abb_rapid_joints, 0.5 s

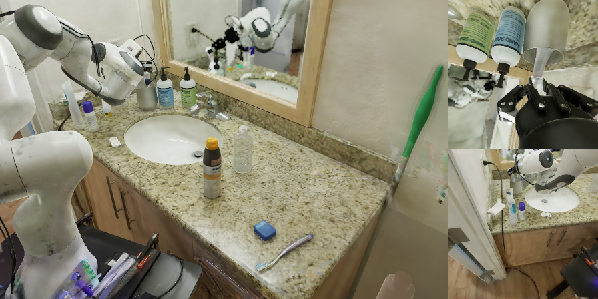R joints 52 51 -46 -97 -21 198 44, 815 266 157, 87 9 -49, -19 97 -16, 30. Camera -312 -538 650, 77 30 -56, 36 -93 0
MoveAbsJ [51.8,50.9,-46.2,-96.8,-21.2,198.0,44.0], vmax, fine, tool0;
g_MoveTo 30.1;

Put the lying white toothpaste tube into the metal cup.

MoveAbsJ [53.4,52.7,-47.9,-98.8,-18.2,199.8,45.3], vmax, fine, tool0;
g_MoveTo 0.3;
